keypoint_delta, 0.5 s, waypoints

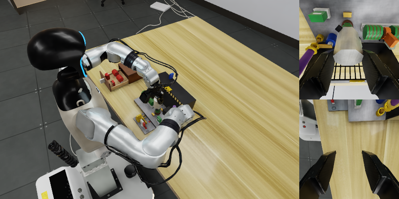R 89 668 407, -16 96 22, 84 1 54, 43. L 40 680 577, 21 97 13, -57 1 82, 37. Camera 790, 0 76 65, 100 0 0

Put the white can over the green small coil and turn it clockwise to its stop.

R500500500496500498504500502 L502519498522500470480500531
